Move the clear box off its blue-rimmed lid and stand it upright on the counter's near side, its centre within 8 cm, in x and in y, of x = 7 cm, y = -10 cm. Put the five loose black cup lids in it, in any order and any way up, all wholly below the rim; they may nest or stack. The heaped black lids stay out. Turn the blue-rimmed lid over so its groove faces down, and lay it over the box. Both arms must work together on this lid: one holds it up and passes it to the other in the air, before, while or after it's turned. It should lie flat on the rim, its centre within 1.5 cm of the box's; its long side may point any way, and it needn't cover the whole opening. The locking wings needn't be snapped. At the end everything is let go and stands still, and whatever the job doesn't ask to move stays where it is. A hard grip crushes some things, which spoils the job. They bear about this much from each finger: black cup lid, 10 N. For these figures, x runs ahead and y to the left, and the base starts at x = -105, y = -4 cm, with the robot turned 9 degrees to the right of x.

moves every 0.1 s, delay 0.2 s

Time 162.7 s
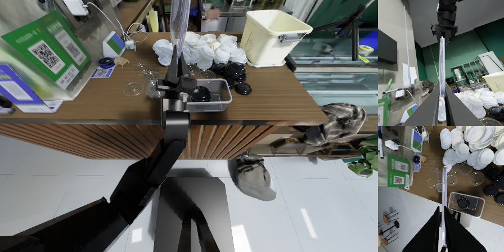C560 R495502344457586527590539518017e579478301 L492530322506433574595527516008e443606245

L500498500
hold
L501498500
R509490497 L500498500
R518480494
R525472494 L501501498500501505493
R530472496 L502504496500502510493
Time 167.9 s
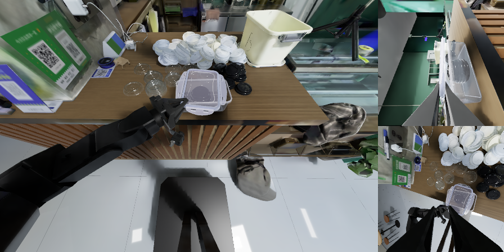C560 R504492341457586527590540518029e586472295 L497563310579501562499600499008e388573252

L503506499
L503507498
L503509498
L503507499
L502506499
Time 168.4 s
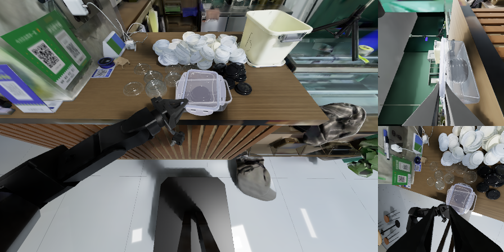C560 R504492341457586527590540518029e586472295 L497564310579500562500600501008e388573252

L502506499
L502506499
L502506499
L502506499
L502505499
L501505499
L500504499
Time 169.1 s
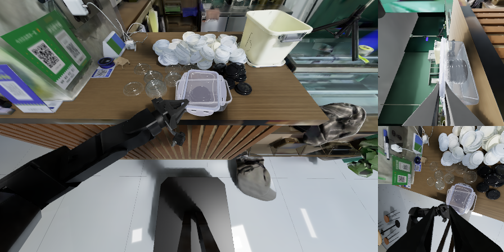C560 R504492341457586527590540518029e586472295 L498565310579499562501600501008e389574251

L500504499
L500504499499500500523
L500504499499500500523
L500505500499500501517
L499511501497500503505
L499511502497500503500
L499510502497499503500
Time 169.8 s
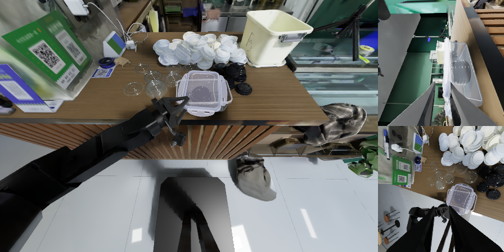C560 R504492341457586527590540518029e586472295 L498563310579496561503600503026e389575251

L498505502
L491492495
L485492489
L479494483
L479494482
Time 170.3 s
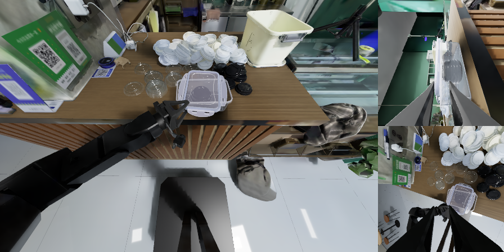C560 R504492341457586527590540518029e586472295 L497568309579501561500600499029e388574249

L482494483
L490493489
L492492491
L491491492
L490492491
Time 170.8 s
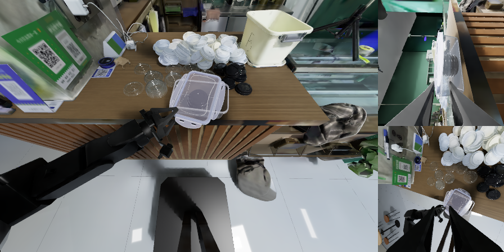C560 R504492341457586527590540518029e586472295 L489569303579501562500600498029e381567241

L492492492
L495491492
L495489492
L495488492503501498500
L495488493503501499500
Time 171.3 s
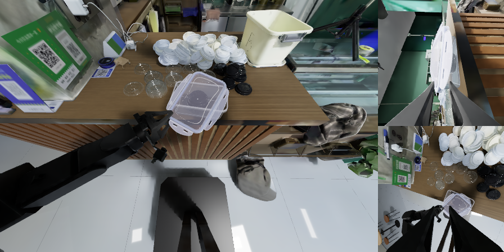C560 R504492341457586527590540518029e586472295 L485570301578503562499600497029e377563238

L498490495
L500488497
L501487497
L501487497
L501487497
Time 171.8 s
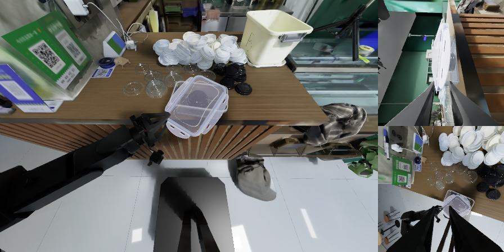C560 R504492341457586527590540518029e586472295 L483570299579502562499600497029e376561236

L501487497
L501490498
L501494499
L500496500
L500497500
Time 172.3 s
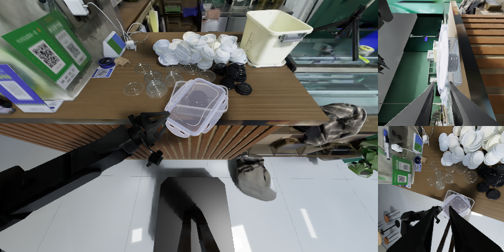C560 R504492341457586527590540518029e586472295 L484568298579500561500600499029e376561236

L500497500
L500498500
L500498500
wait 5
L502499500
L504499500
L505499499
L506498498
L506497498500501499471
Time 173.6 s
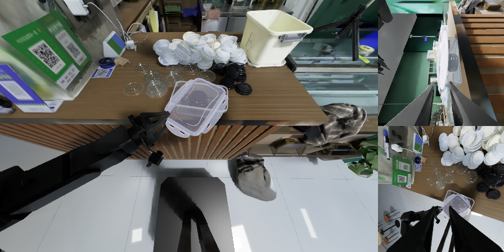C560 R504492341457586527590540518029e586472295 L484568298579501561499600499029e376561236

L505496499500501498471
L503497500500500499485
L502503501499500500492
L501503501499500500492
L501503502499500500492
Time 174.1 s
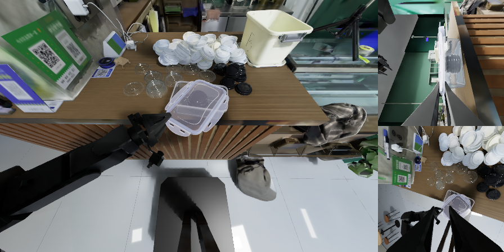C560 R504492341457586527590540518029e586472295 L485566298579499561500600501009e376562236

L501502501
L501502501
L500502502
L500501502
L499501502
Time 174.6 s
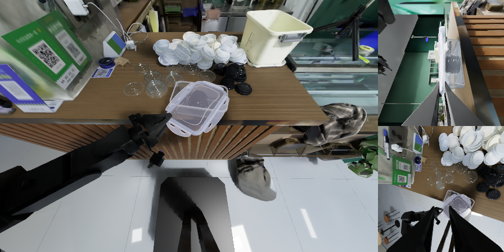C560 R504492341457586527590540518029e586472295 L485566297579499561501600500008e376562237

L499501501
L499501501
hold
L499501501
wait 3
L500495501
L500489501
L503485500500496500492
L508480499501493499492
L514479497501492497492
L516480497502490496492
